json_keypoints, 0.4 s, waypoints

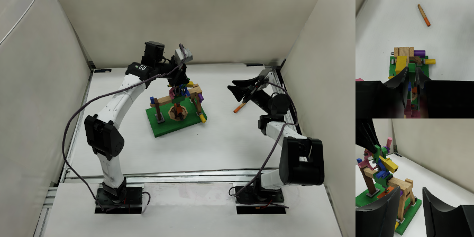R 378 -193 305, 63 74 24, 76 -64 0, 33. L 410 0 312, 32 -84 -44, -94 -34 -2, 11. Camera -191 23 964, 53 2 -85, -1 -100 -3
{"right": {"points": [303.0, -281.9, 275.8, 358.1, -175.9, 304.7, 398.4, -209.9, 304.5]}, "left": {"points": [372.1, 100.5, 365.4, 395.4, -5.5, 312.1, 424.4, 4.9, 312.8]}}

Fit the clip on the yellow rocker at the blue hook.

{"right": {"points": [303.6, -282.5, 276.8, 357.9, -176.0, 305.3, 398.6, -209.9, 305.0]}, "left": {"points": [369.8, 106.5, 352.1, 398.0, 2.2, 298.9, 416.8, 9.0, 299.2]}}
